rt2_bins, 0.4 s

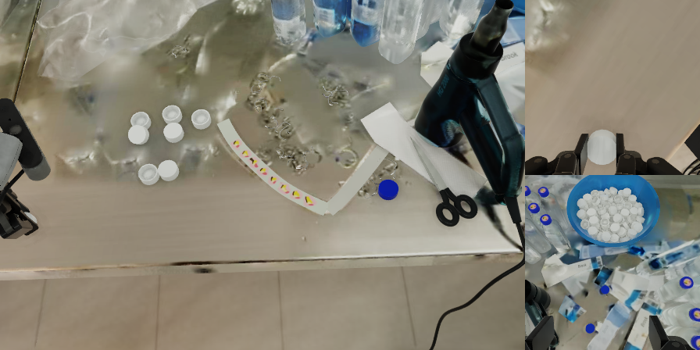R 354 -440 388, 47 -1 -88, 0 -100 1, 89. L 303 419 21, 0 0 -100, -84 -54 0, 29. Camera -17 8 700, 47 7 -88, -3 -99 -10

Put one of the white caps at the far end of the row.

0 128 128 128 128 128 128 2 128 128 128 128 128 128 255
